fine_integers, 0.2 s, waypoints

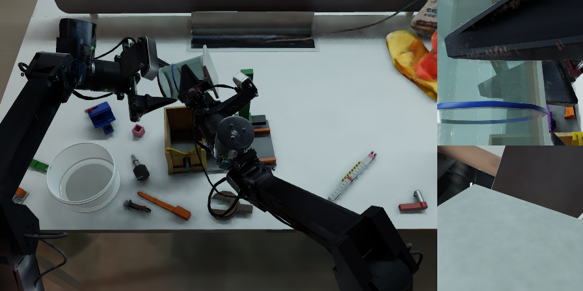R 497 82 262, 88 46 12, 26 -25 -93, 70. L 490 130 254, 30 -84 -45, -95 -23 -22, 71. Camera -4 -5 852, 51 4 -86, 6 -100 0
49710,8205,26190,-14541,5607,-11638,6993,49040,13000,25400,17225,-15605,12627,7088

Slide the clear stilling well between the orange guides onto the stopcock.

49698,8193,26209,-14539,5623,-11641,2949,49150,12914,25192,17182,-15540,12644,2958
